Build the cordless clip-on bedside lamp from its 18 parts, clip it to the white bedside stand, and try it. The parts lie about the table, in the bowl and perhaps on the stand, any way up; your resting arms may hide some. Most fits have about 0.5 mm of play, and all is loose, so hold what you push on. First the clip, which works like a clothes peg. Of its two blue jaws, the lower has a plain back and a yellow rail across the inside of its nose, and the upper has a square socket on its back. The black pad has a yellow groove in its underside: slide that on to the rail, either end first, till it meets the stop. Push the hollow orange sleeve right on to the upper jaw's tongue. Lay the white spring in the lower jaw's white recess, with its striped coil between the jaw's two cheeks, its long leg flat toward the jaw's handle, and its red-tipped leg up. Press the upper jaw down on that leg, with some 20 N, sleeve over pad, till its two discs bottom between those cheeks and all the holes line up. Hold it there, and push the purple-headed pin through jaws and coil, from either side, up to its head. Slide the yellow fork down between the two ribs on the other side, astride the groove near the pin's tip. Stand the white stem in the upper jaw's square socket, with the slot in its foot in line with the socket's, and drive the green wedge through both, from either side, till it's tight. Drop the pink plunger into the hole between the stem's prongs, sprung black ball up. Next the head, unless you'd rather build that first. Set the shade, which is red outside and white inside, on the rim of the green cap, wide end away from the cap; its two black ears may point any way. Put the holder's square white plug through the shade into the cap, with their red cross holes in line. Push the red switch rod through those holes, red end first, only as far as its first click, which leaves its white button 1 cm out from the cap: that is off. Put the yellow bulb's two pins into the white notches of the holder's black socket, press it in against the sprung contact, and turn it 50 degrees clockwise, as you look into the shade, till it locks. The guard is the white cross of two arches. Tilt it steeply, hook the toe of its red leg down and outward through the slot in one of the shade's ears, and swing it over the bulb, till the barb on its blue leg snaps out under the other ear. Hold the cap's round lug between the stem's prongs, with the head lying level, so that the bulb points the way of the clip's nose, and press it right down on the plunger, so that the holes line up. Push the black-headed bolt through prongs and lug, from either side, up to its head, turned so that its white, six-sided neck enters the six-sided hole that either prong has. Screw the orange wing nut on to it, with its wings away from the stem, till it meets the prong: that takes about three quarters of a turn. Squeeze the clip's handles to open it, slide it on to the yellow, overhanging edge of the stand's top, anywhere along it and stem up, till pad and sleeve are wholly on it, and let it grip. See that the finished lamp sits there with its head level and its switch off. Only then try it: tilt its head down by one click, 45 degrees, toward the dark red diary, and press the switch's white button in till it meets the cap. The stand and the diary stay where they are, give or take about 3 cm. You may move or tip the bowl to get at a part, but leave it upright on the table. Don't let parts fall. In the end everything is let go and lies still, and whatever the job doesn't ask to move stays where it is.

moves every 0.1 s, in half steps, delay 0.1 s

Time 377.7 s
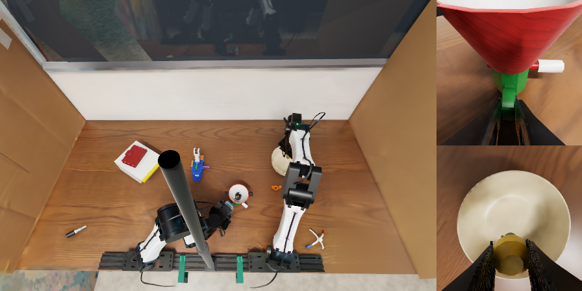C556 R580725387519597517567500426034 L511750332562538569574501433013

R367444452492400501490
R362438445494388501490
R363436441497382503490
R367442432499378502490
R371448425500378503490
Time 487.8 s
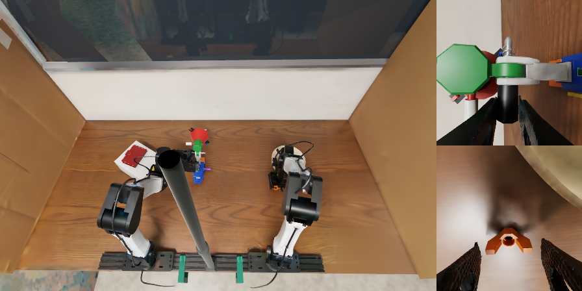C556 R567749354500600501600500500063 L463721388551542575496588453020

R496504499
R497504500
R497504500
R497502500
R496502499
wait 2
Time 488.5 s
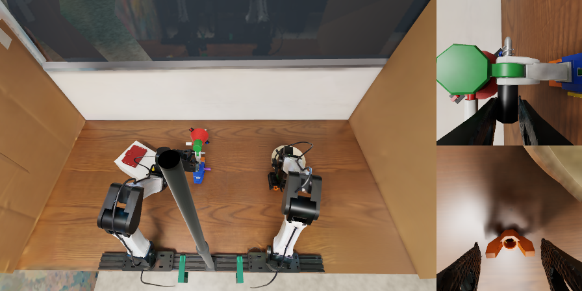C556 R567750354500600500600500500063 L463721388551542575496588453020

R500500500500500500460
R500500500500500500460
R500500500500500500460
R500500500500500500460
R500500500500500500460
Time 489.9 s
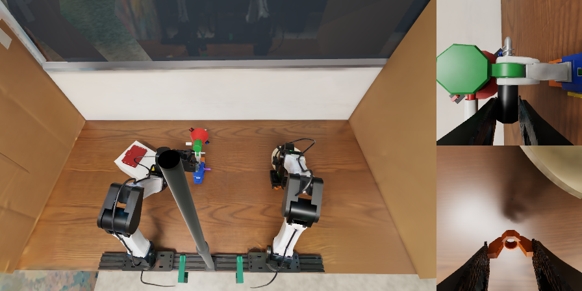C556 R567738356500600501600500500045 L463721388551542575496588453020

R460374604548460513490
R439388620556444519490
R426394630561432523490
R412396632568422521490
R402396632572414519490
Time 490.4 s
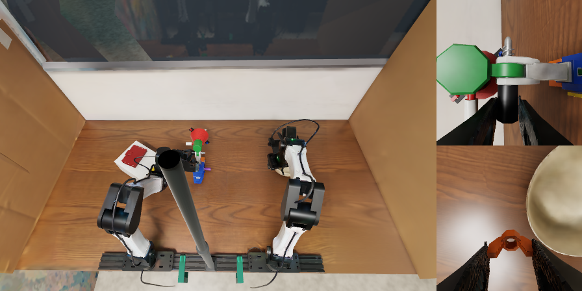C556 R557722377486594531595505530045 L463721388551542575496588453020

R392400619576410514490
R388402610578406511490
R385420582578406509490
R386440559575408506490
R386446539577410503490
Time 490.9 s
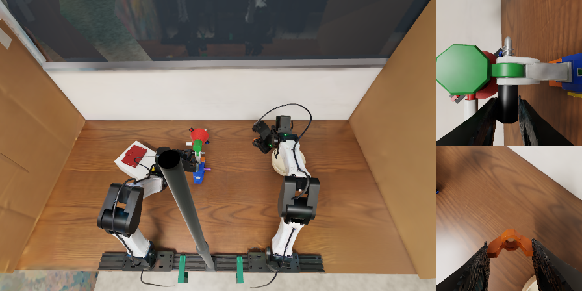C556 R538708400456569558566481572045 L463721388551542575496588453020

R387456522577412500490
R393464506579414497490
R394468495583416495490
R399476478586418492490
R402488465586422492490
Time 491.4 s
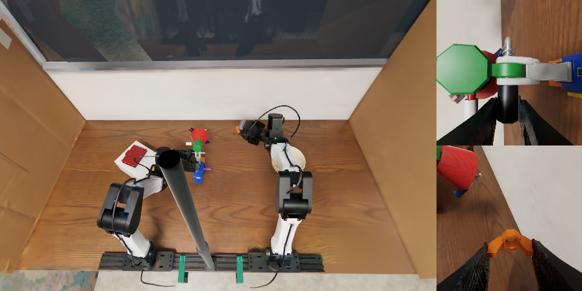C556 R518700407427535559526435571045 L463721388551543575496588453020

R410504449589424492490
R418516439589428492490
R425536427589430492490
R430548421590432490490
R440570416586436492490
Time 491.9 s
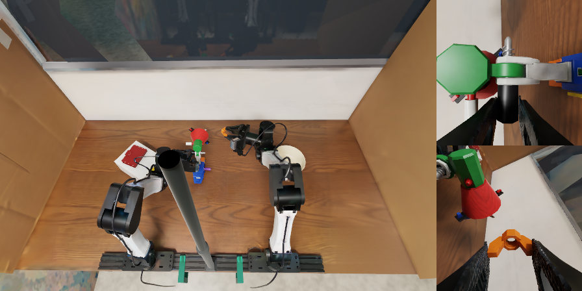C556 R502702399407508536500402520045 L463721388551543575496588453020

R448582415585440494490
R463590424566450494490
R473590435551460494490
R473558457534474496490
R466532478520486498490
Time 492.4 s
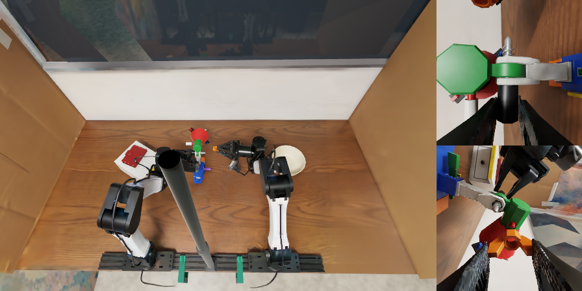C556 R494718387400500509498403475045 L463721388551543575496588453020

R473508489513492500490
R487498497510496500490
R500498503507498501490
R503498505
R503498505
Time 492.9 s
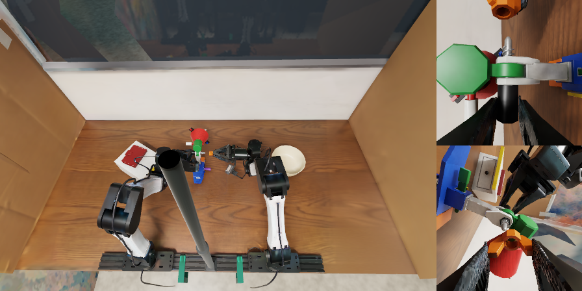C556 R490720385400500506499404471045 L463721388551543575496588453020

R503496505
R501494506
R499492504
R501492506
R501492506
R500496503
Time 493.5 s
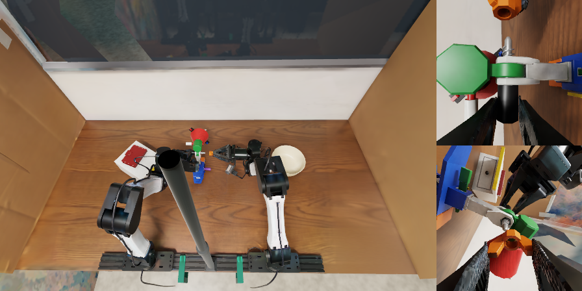C556 R490719385400500505499405470045 L463721388551543575496588453020

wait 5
R493502502
R488506503498500499490
R486508504
R483508505
R481508505497500500490
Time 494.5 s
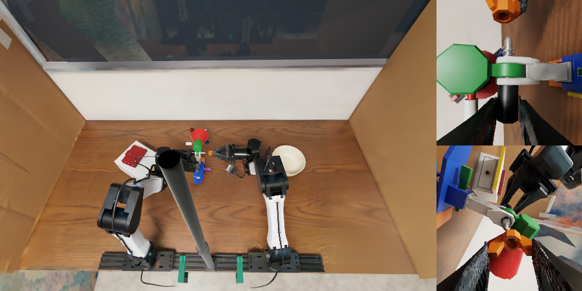C556 R489720385400500504499405470045 L463721388551543575496588453020

R479510507
R485508506
R489504507
R495500506
R497500507
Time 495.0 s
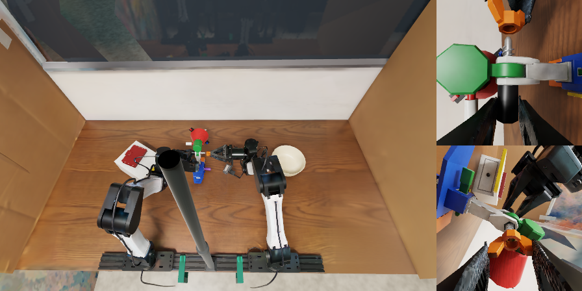C556 R487721386400500503499405470045 L463721388551543575496588453020

R496502505
R496502505
R496502505
R497502503
hold
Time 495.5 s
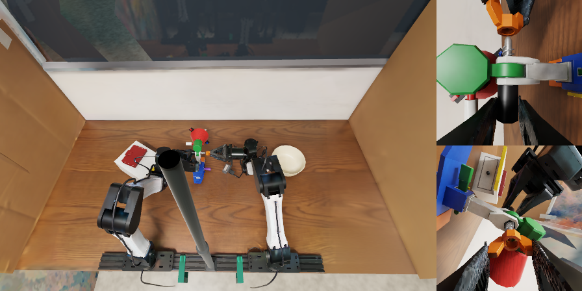C556 R486721386400500504499405470045 L463721388551543575496588453020

hold
hold
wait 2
R494500498
R488498498
R483498499
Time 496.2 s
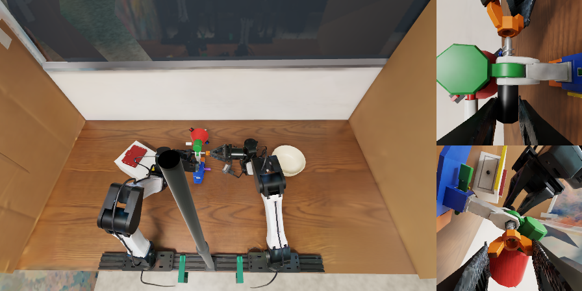C556 R486722386400500504499404472045 L463721388551543575496588453020

R482496501
R489496501
R490496502
R488498503503502500490
R490498502
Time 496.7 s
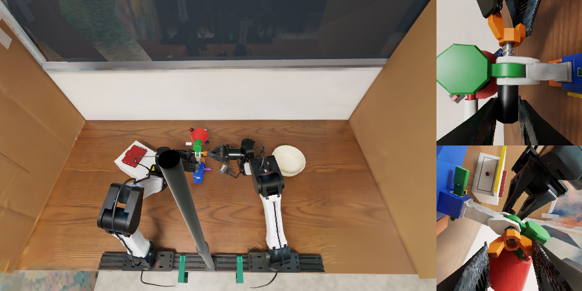C556 R483722386400500504499404473045 L463721388551543575496588453020

R492496501
R491496498
R491496498
R493496497
R497496497
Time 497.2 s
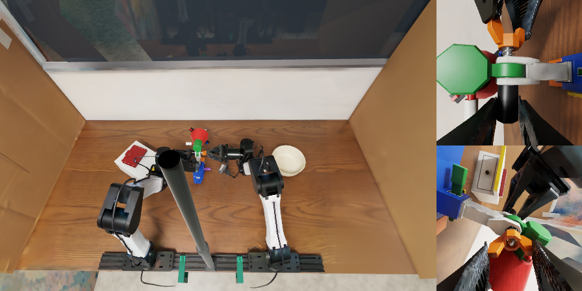C556 R482722386400500506498404474045 L463721388551543575496588453020

R497498497
R498498496
R498496496
R498498496
R500498497
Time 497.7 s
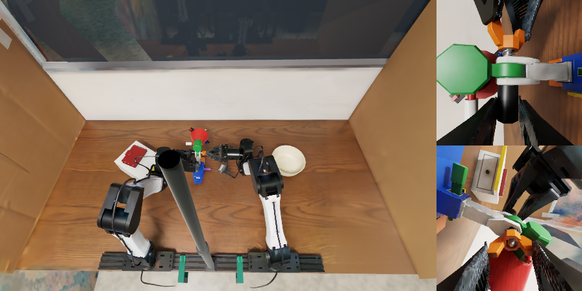C556 R482722386400500506498404472045 L463721388551543575496588453020

R500498497
R500498497
R500498497
R500498497
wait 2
R497498497469500501490
R495496496436498503490
R495496496411498505490
R495496496395498506490
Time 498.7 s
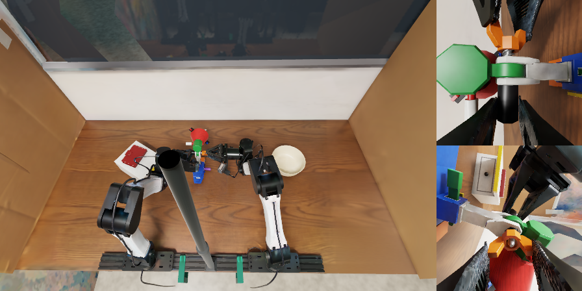C556 R481722386400500506499400492045 L463721388551543575496588453020

R495498496390498506490
R495498496388498505490
R495498496387498507490
R497498497387498507490
R497498497384498507490
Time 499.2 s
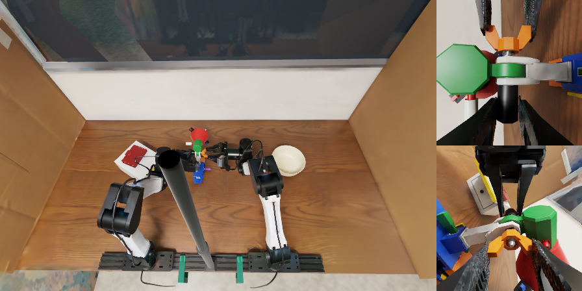C556 R481721386400500506503417555045 L463721388551543575496588453020

R497498497384498507490
R497500497384498507490
R497500497387498507490
R497500497387498507490
R497500497387498507490
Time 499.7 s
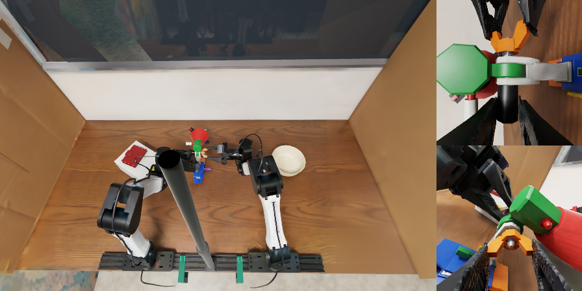C556 R481721387400500506505471595045 L463721388551543575496588453020

R498500496386498508490
R498500496386498508490
R498500496384498507490
R497500497385498505490
R498500496385498505490
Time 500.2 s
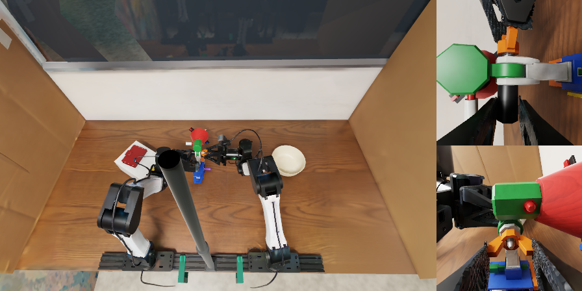C556 R481721387400500505505538592045 L463721388551543575496588453020

R498498496385498505490
R498498496385500505490
R498498496385500505490
R498498496385500505490
R498498496384500507490
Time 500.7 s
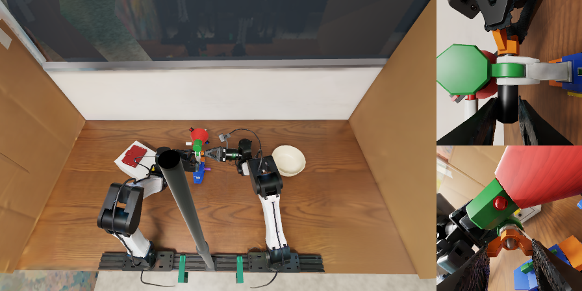C556 R480721387400500505502588548045 L463721388551543575496588453020

R498498496384498507490
R498498496384500507490
R498500496385500505490
R498498496385500505490
R498498496417500505490
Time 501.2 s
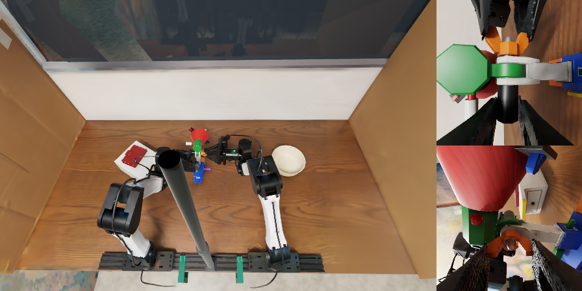C556 R480721387400500505499598481045 L463721388551543575496588453020

R500498497449500503490
R501498496473500502490
R501498496486500502490
R501500496492500501490
R501500496
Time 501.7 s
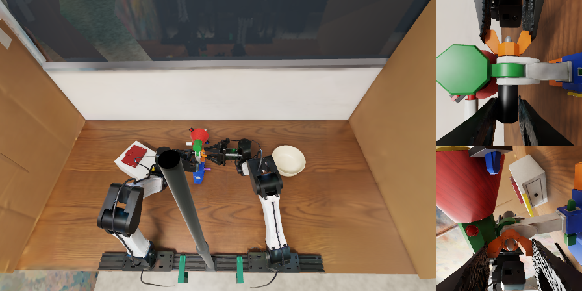C556 R480721387400500505498592460045 L463721388551543575496588453020

R501500496
R501500496
hold
hold
hold
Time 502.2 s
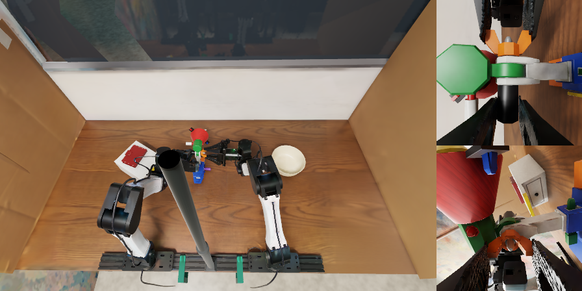C556 R480721387400500506497591459045 L463721388551543575496588453020

hold
R498500499
hold
hold
R500500500
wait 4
R500500500500500500514
R500500500500500500510
R500500500500500500509
R502500504
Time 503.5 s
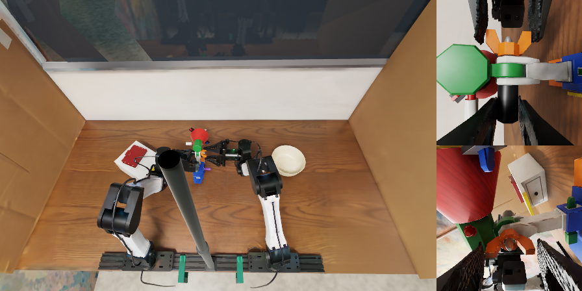C556 R479721386400500505498591459055 L463722388551543575496588453020

R505498507
R505498507
R505498507
R503498505
R502498504
hold
R503498503518500499500
R506498502535502498500
R507496501565502496500
R510496500588502496500
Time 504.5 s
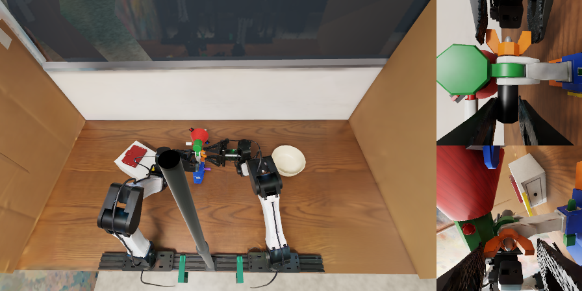C556 R479722386400500505499596471055 L463722388551543575496588453020

R512494502612502495500
R513494503627502495500
R513496503642502493500
R512498504650502492500
R509498502658502491500
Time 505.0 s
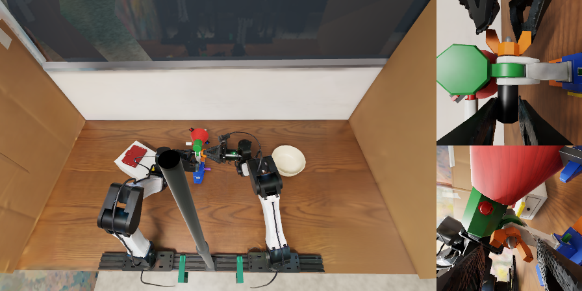C556 R480721386400500505502590543055 L463722388551543575496588453020

R509498502661502491500
R509498502661502491500
R509498502661502491500
R507498503663502492500
R507498503663502492500
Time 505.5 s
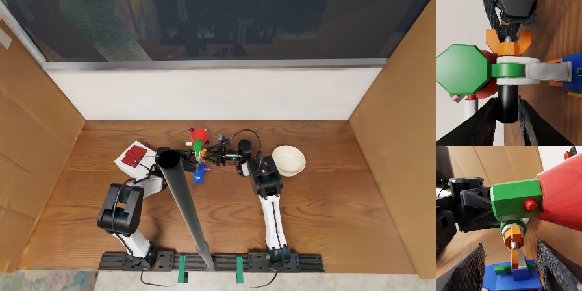C556 R480721385400500505505515599055 L463722388551543575496588453020

R505500504656502492500
R500500503651502491500
R497500503640502492500
R496498505632502493500
R495496503610500494500
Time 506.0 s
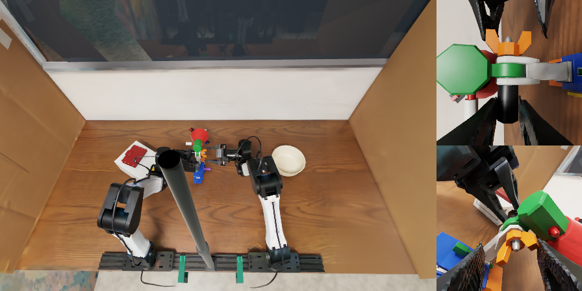C556 R480722385400500505503433574055 L463722388551543575496588453020

R495496506593500495500
R498494506561500498500
R498492506537500499500
R498492506520500501500
R498492506510500500500
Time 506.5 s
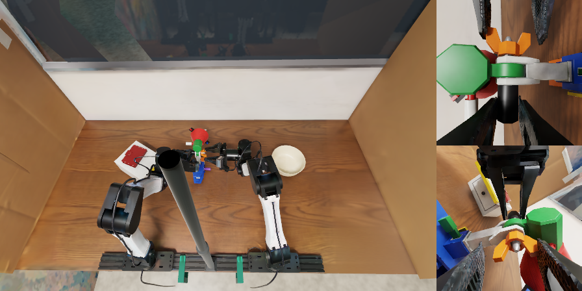C556 R480722385400501505502410544055 L463722388551543575496588453020

R498492506
R498492506
R498492506
R498492506
R499494504
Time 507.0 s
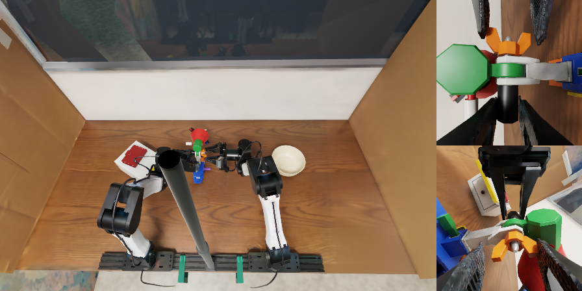C556 R480722386400500505502409541055 L463722388551543575496588453020

R500496503
R499500502
hold
hold
R500502500500500500460
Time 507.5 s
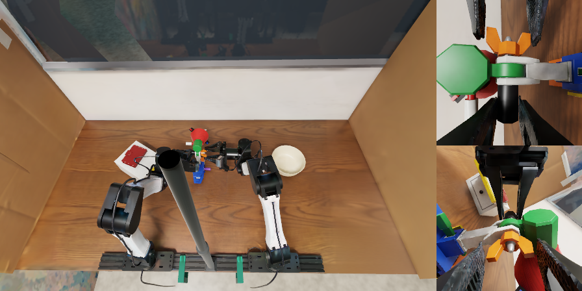C556 R480721386400500505502409541055 L463722388551543575496588453020

R500502500499500502460
R500502500499500502460
R500502500499500502460
R500502500500500500460
hold
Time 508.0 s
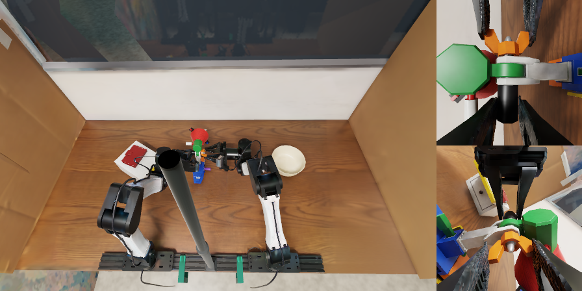C556 R480721386400500505502409541045 L463722388551543575496588453020

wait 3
R500502500482502501490
R500502500462502503490
R500502500448504504490
R500502500439504505490
R500502500435506504490
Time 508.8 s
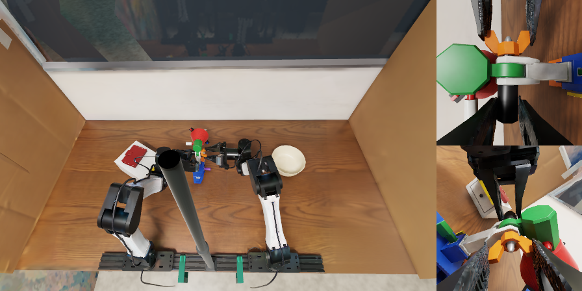C556 R480721386400500506504418557045 L463722388551543575496588452020

R500502497431506503490
R500502497431508503490
R500502497429508502490
R501502498429510502490
R501500498429510502490
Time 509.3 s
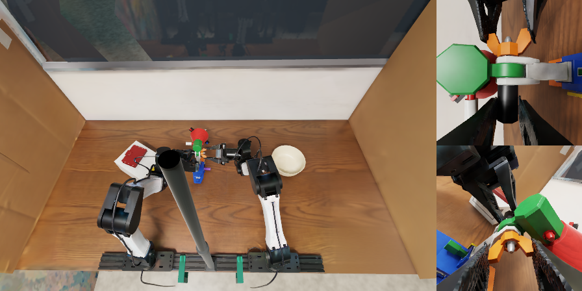C556 R479721386400500506505445583045 L463722388551543575496588453020

R500500497430510501490
R501500496430508501490
R503500497432508502490
R503500497432506502490
R504500498431506503490
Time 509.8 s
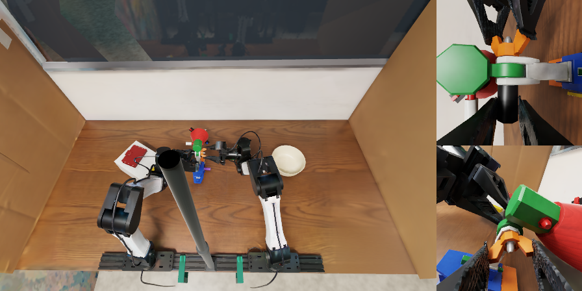C556 R479721387400502507507481598045 L463722388551543575496588453020

R504500498431506503490
R506500499429506502490
R500500500500500500490
R500500500500500500490
hold
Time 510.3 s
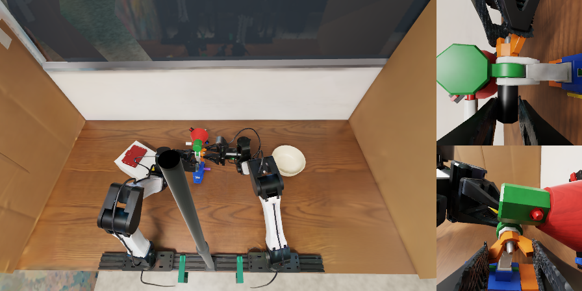C556 R479721387400503507508504600045 L463721388551543575496588453020

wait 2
R498502499488502498490
R497502497476502498490
R497502497466502498490
R497500497458502497490
R497500497456504498490
